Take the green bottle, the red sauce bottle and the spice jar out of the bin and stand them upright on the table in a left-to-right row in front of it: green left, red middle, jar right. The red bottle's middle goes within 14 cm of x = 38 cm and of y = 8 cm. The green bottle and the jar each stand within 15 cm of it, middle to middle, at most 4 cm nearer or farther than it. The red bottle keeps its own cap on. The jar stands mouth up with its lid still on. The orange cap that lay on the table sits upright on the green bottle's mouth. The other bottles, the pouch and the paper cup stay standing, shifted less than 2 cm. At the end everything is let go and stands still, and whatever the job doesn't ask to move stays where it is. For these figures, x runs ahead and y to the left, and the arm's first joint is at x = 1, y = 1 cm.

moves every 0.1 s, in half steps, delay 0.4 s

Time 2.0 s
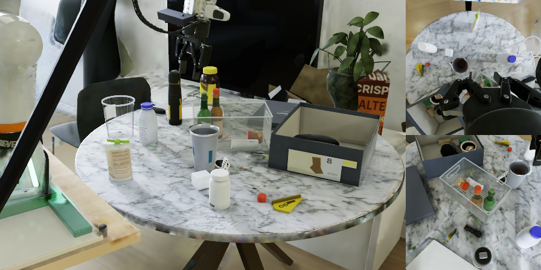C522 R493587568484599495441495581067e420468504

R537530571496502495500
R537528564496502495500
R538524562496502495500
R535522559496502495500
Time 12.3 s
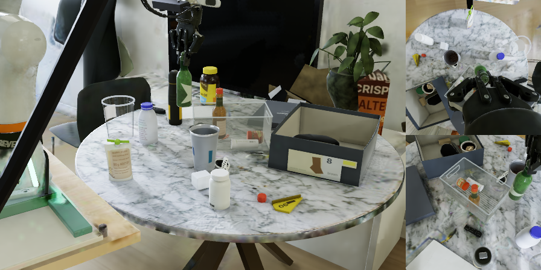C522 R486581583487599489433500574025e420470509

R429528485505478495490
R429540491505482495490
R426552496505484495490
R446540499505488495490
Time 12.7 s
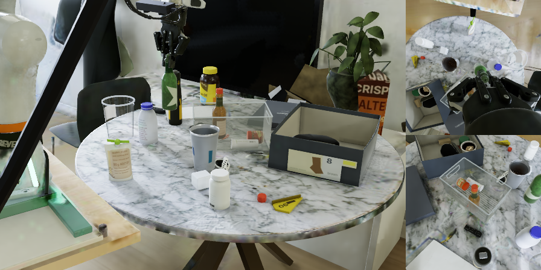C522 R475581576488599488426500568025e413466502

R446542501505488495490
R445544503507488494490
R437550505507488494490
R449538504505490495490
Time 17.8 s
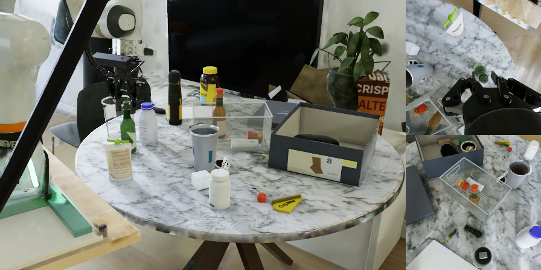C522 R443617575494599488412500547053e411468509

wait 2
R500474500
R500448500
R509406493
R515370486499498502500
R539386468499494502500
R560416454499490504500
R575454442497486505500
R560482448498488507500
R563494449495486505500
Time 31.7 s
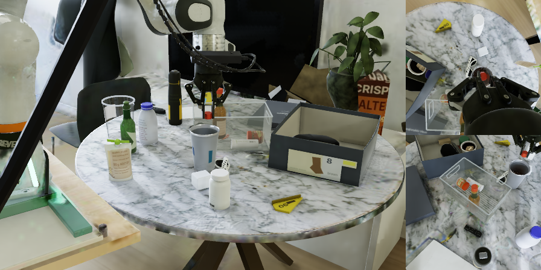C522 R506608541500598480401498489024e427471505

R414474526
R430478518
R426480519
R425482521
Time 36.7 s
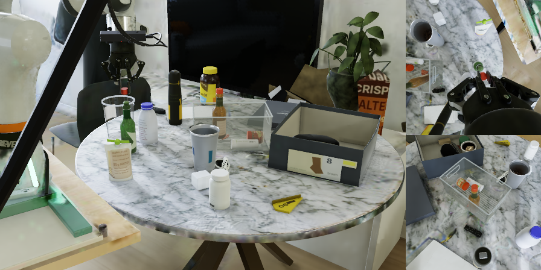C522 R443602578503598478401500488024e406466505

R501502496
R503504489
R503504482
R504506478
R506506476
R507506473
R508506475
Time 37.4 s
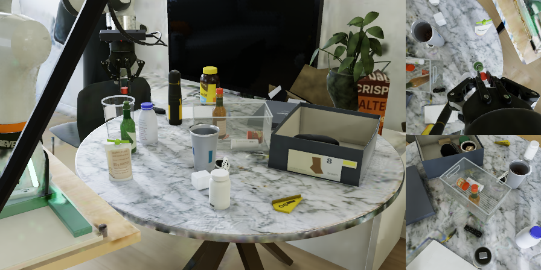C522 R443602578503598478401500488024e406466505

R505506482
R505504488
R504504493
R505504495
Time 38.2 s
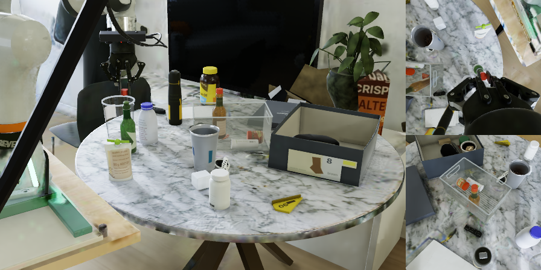C522 R443602574503597477400500490024e405465503

R506504498
R506504498
R506504498
R506504498
R506504498
R506510498
R506514498
R506518498
R504518501
R504520501
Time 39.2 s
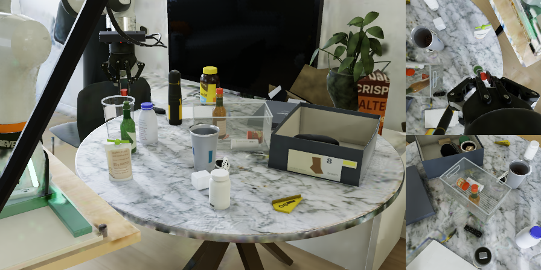C522 R443602574503597477401500490024e405465503

R507520502
R507524502
R507528504
R507532504
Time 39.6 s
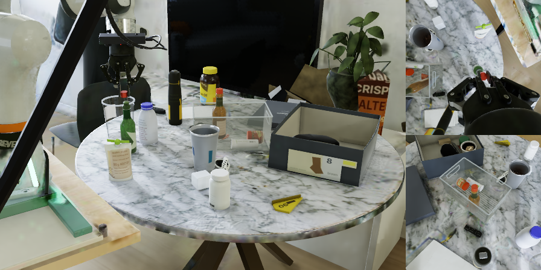C522 R443604573503598478401500490024e405465503

R508534506
R509530504
R509524504
R509518504
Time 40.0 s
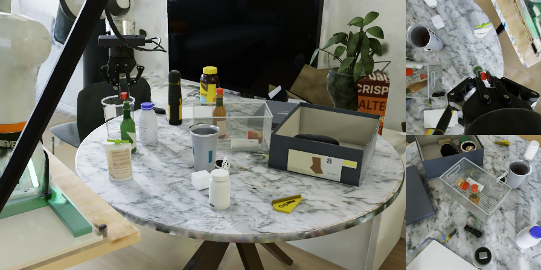C522 R443605573503598479401500489024e406465503

R509514504
R512512505
R509512504
R507510504
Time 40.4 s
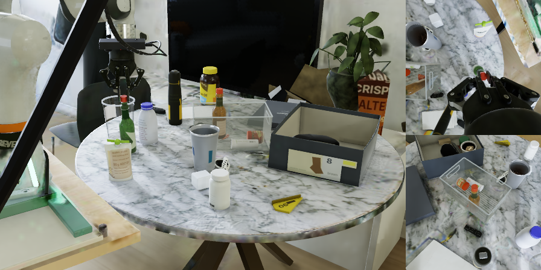C522 R443607573502598479401500489024e407466505

R505506505
R504504505
R504504505
R504504505
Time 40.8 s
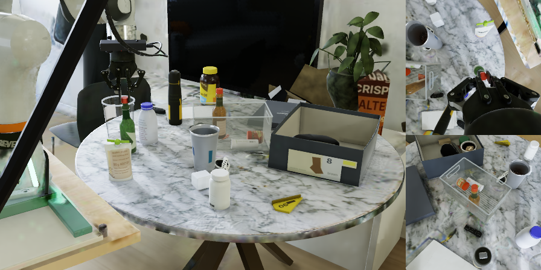C522 R443608573503598479401500488024e407466505

R504504505
R504504505
R504504505
R504502505
R504502505
R504500505
R504500505
R501498504
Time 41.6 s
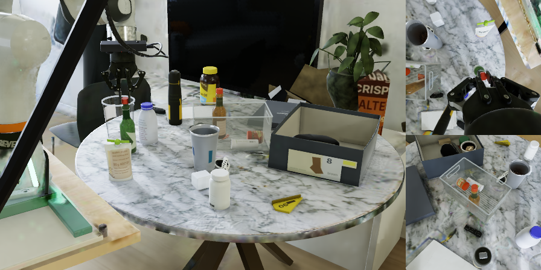C522 R444609573503598479401500488024e408466506

R501498504
R501498504
R501498504
R501498504
R501498504
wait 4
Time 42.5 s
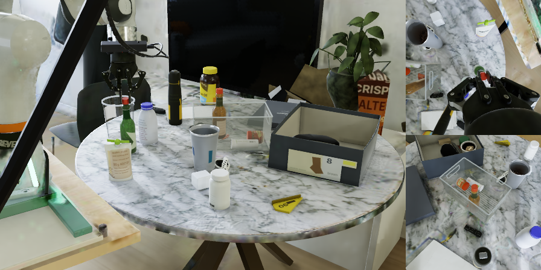C522 R444609573503598479401500488024e408466506

hold
hold
R499500498498500501529
R499500498498500501529
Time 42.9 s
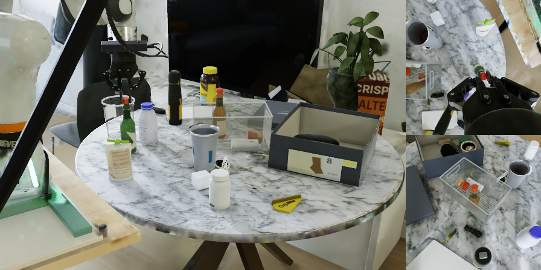C522 R444609574503598479401501488024e408466506

R499500498498500501528
R499498498498500501519
R499498498498500501509
hold
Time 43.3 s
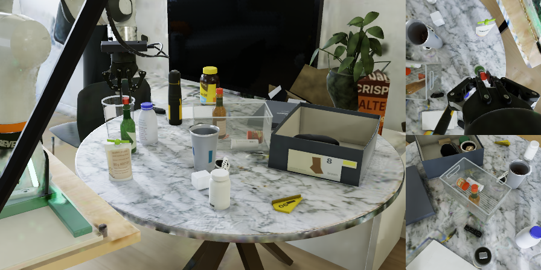C522 R444609574503598479401501488029e408466506

hold
hold
hold
hold
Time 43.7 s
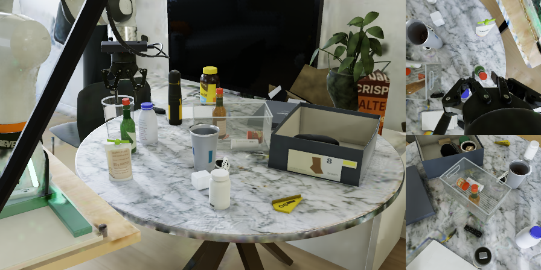C522 R444609574503598478401500488053e408467507

hold
hold
R500476500
R500454500
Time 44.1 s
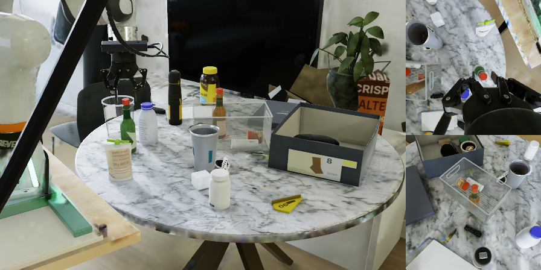C522 R444609574503597478401500488053e408467507

R522436511502510499500
R538426518504520501500
R559442527506532500500
R572464534507538502500
R563486530505536503500
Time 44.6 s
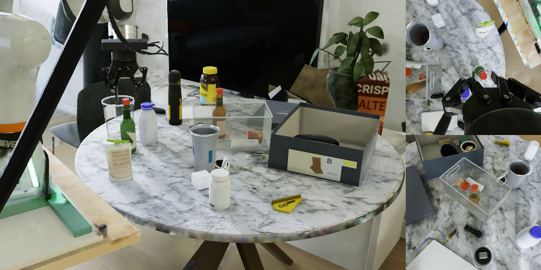C522 R445607574503597477401500489053e408466506

R566502535505538503500
R568510541504540505500
R559512540504536505500
R566510544504538505500
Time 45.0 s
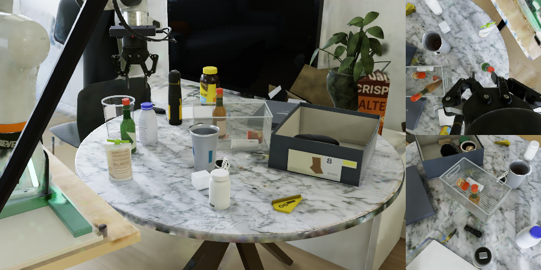C522 R454598577502598478400503502053e409466505

R571510546505540505500
R562506543505536503500
R567506546505538503500
R571506546505540503500
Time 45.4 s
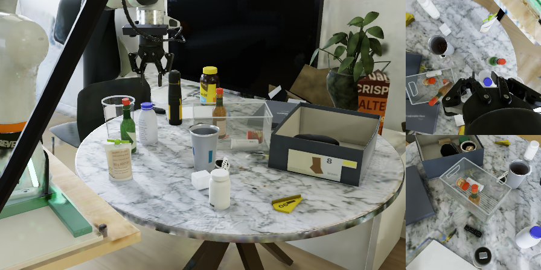C522 R464598581499598480402503520053e414468509

R562506543504536505500
R569506545504538505500
R574508548505540503500
R564506544505536503500
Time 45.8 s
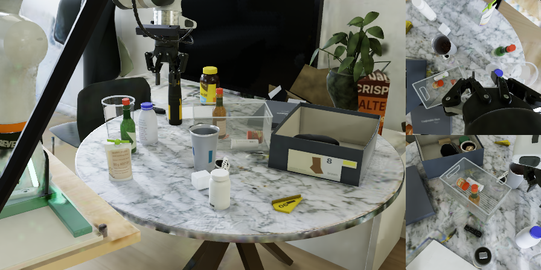C522 R475599586497598482407504537053e420472514

R569508547505536503500
R574506550505540503500
R565506546505534503500
R572506548505536503500
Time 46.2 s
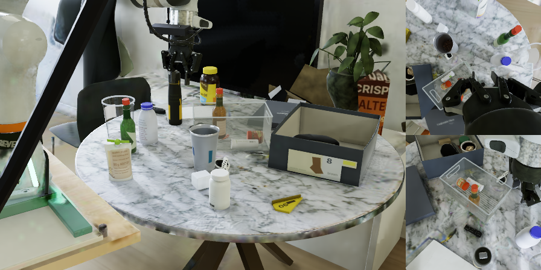C522 R486599591494598484416504554053e426476519

R574506550505538503500
R567506546505536503500
R562506545505532503500
R556506543505528503500
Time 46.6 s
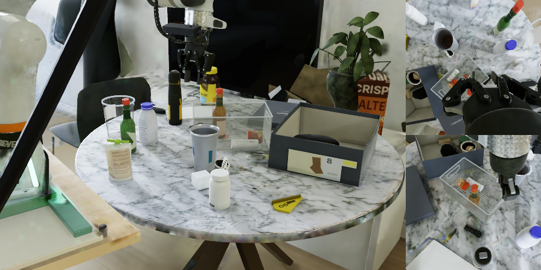C522 R496599596492599486427503568053e432482523

R548504538505526503500
R541502536505522503500
R533502530505518503500
R522500525503512503500
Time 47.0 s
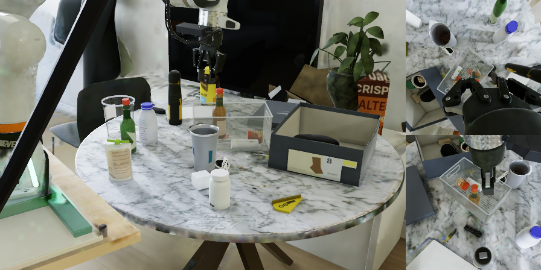C522 R506600601490599489439503579053e438488527

R517500522503510503500
R514500521503510503500
R514500521505510503500
R516500520504510501500
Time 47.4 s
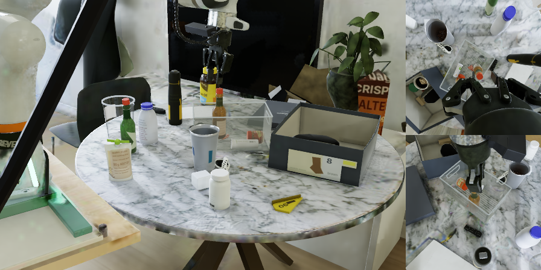C522 R513601604489599491448502585053e441493530

R516500520504510501500
R511498518502508501500
R507498517503506503500
R502498514
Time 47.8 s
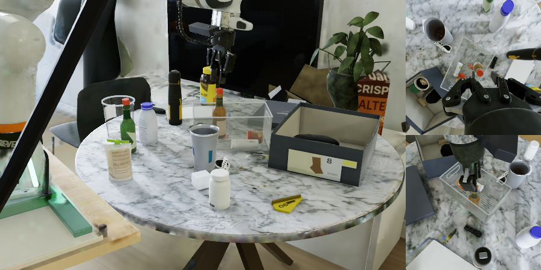C522 R515601606489599492451502587053e443495531

R499498513
R499500511
R497498511
R496498509
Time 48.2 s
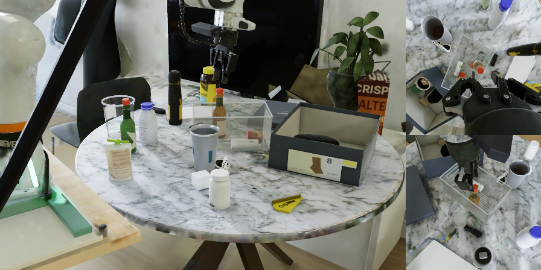C522 R517601607489599492454502589053e444497531

R496498509
R496498509
R496498509
R496498509
R498498509
R498500507
R497500505
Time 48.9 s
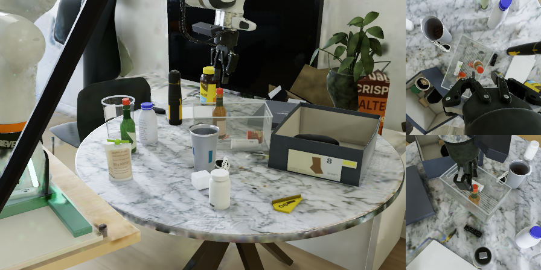C522 R517601607489599492455502589053e444497532

hold
hold
hold
hold
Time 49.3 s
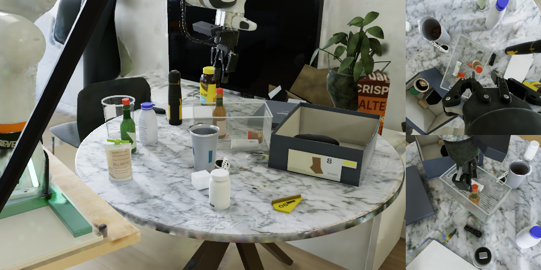C522 R517601608488599494456500590053e444498532

R498516494
R498530486
R498554484
R498574484
R499576490
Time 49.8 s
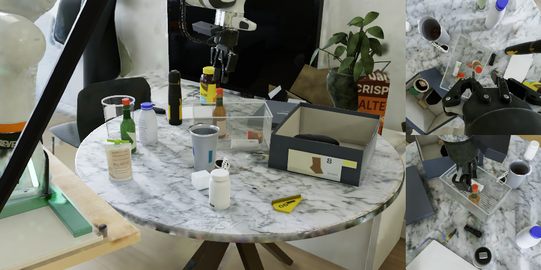C522 R517601608488599494456500590053e444498532

R500568494
R501554496
R499542498505496496500
R499526498505496496460
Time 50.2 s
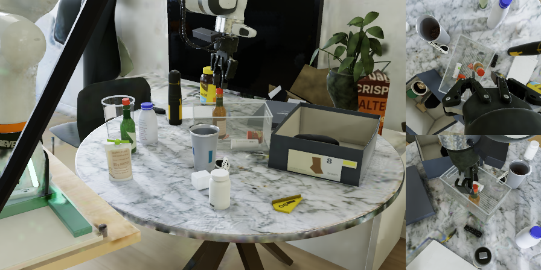C522 R517607606487599492456501590053e445500533

R499514498505498496460
R499504498503498497460
R498502499504498499462
R498502499504498499473
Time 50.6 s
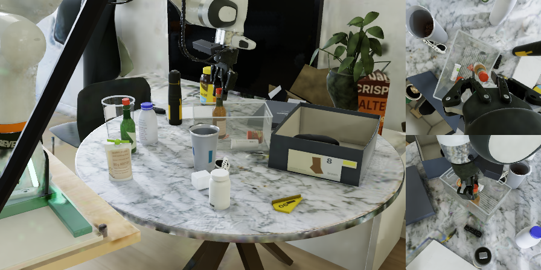C522 R517615606487599492456501590051e446503534

R498502499504498499476
R498502499504498499476
R498502499504498499476
hold
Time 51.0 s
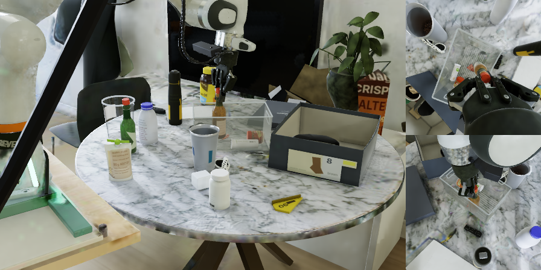C522 R517616606487599492456501590025e446503535

hold
hold
hold
R496482499
R496462499
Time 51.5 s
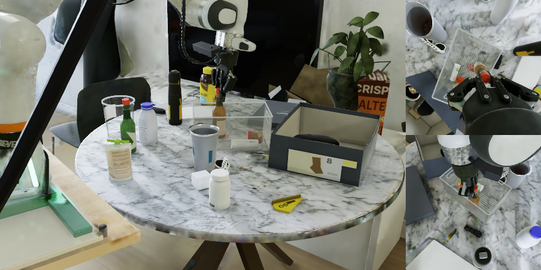C522 R517616606487599492455501590025e446503535

R496426499
R495390497
R493358496
R492340492
